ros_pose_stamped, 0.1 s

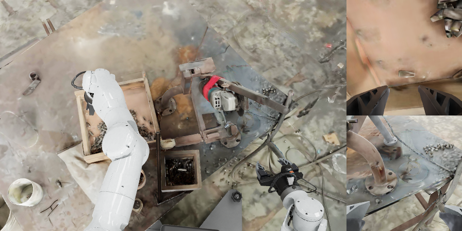R 350 -297 166, 77 25 -59, 28 -96 -4, 79. L 551 429 69, 6 35 -93, -99 -7 -10, 31. Camera 64 46 1267, 37 2 -93, 11 -99 2
right_pose: {position: {x: 0.3501, y: -0.2965, z: 0.1662}, orientation: {x: -0.883, y: -0.118, z: -0.447, w: 0.079}}
right_gripper: {position: 0.0788}
left_pose: {position: {x: 0.5512, y: 0.4288, z: 0.0693}, orientation: {x: -0.726, y: 0.663, z: 0.098, w: 0.155}}
left_gripper: {position: 0.0312}

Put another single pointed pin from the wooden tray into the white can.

left_pose: {position: {x: 0.5510, y: 0.4418, z: 0.0310}, orientation: {x: -0.725, y: 0.665, z: 0.097, w: 0.152}}
left_gripper: {position: 0.0317}
